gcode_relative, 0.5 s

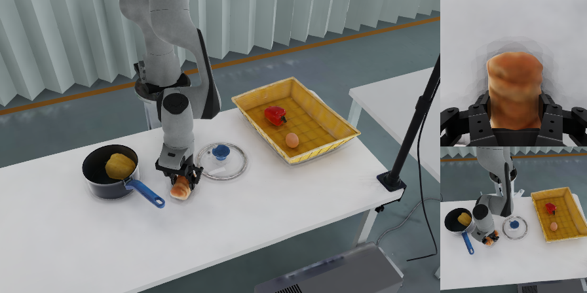R 594 -147 24, 0 0 -100, -68 -73 0, 47. Camera 1455 -422 1050, -65 31 -69, 43 90 0

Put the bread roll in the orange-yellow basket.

G91 G1 X-1.2 Y11.4 Z34.6 A0.2 B0.2 C0.4 S6.4
